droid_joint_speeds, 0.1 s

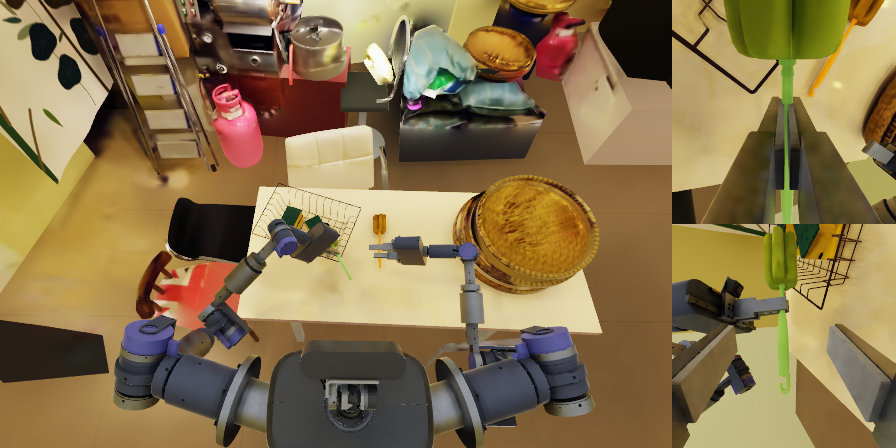R joints 111 -85 -74 -84 70 87 15, 479 -101 186, 15 93 -33, -1 -33 -94, 56. L joints 52 91 -60 -90 -36 88 -83, 493 38 143, 14 -57 -81, 41 -72 57, 2. Camera -126 22 1391, 51 1 -86, 1 -100 0

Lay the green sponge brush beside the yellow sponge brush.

[0.00, 0.00, 0.00, 0.00, 0.00, 0.00, 0.00, 0.38, -0.29, 0.01, -0.07, 0.58, -0.54, -0.41, 0.98, 1.00]
